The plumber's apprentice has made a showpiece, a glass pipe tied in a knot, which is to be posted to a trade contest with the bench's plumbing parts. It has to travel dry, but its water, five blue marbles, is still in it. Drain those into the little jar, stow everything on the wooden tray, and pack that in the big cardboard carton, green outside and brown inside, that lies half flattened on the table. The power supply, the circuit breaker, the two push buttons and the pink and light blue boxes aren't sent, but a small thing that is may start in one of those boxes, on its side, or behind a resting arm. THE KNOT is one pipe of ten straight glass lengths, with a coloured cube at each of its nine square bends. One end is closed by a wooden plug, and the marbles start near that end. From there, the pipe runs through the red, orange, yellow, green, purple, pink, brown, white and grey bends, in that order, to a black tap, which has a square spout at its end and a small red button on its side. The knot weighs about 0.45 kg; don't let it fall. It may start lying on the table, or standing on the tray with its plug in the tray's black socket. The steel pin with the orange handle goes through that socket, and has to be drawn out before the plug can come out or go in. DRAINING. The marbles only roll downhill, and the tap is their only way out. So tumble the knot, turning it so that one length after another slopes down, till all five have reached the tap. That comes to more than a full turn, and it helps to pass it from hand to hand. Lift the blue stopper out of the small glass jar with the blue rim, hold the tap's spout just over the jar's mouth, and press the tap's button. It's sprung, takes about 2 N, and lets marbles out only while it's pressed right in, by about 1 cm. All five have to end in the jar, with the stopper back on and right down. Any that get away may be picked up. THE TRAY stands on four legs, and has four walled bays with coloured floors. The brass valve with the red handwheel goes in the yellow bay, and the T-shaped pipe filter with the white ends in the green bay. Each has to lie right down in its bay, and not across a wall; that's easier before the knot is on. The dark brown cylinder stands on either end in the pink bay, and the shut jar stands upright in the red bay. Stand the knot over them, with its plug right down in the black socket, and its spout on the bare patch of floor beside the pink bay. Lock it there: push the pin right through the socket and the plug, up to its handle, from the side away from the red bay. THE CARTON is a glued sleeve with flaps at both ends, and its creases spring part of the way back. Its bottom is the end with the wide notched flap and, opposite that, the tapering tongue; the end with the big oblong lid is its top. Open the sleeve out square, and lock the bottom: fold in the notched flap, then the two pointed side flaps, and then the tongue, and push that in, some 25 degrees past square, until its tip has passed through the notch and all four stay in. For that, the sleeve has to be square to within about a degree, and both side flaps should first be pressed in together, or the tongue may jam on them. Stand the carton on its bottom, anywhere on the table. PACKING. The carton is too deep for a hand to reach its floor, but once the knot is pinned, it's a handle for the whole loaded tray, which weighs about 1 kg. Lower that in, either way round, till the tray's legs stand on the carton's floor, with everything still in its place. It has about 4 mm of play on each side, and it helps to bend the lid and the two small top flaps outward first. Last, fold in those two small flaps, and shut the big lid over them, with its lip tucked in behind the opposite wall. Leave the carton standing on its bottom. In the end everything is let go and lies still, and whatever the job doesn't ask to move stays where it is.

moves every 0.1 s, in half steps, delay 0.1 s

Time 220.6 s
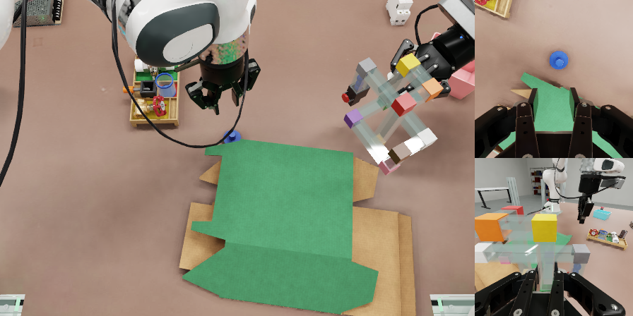C567 R574659352420544459454499589024e618551290 L497667349503600498589499545040e405557284

L514518516504486506500
L510516518506490506500
L506514518506490506500
L508514518506492506500
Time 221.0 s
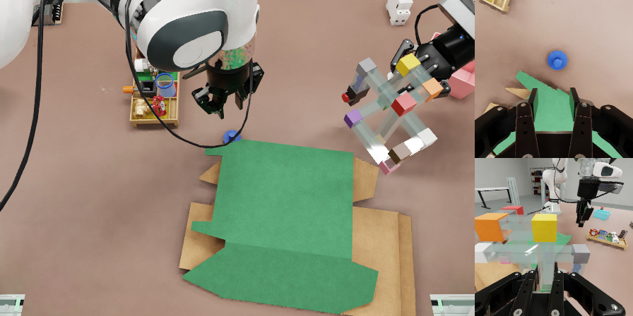C567 R574659352420544459454499589024e618551290 L499671349502600497587500549040e407559286

L508510518506492504500
L508504518506494504500
L506500518506494504500
L506496520508496504500
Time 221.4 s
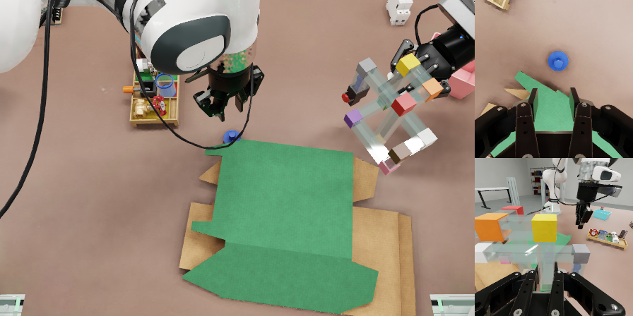C567 R574659352420544459454499589024e618551290 L499672348501600497587501550040e407560286

L506496518508496504500
L504496518506496502500
L506498514504496502500
L504500510
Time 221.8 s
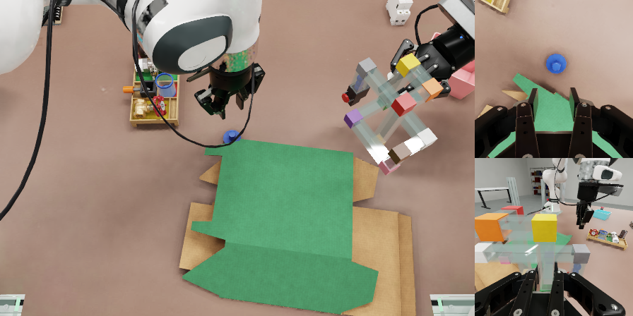C567 R574659352420544459454499589024e618551290 L500672350500600499586500551040e408560286

L500502506
hold
hold
hold
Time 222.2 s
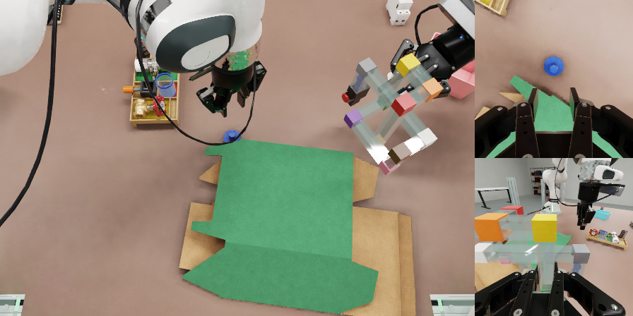C567 R574659352420544459454499589024e618551290 L500672351500600500585500552040e409561287

L498498498
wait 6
L498510498
L500524498
L500548498
L500570498
L502590500
L504600502
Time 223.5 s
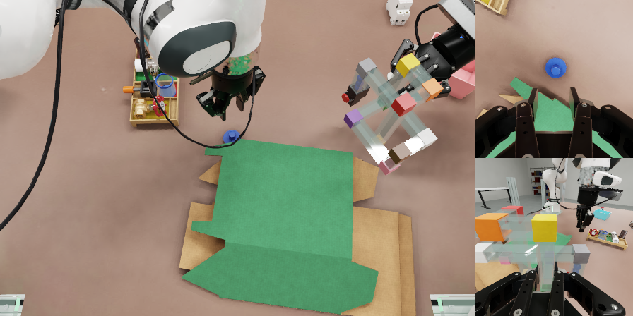C567 R574659352420544459454499589024e618551290 L499678351499600499586502552040e410564288

L502602502
L502594500
L502568500
L502556500
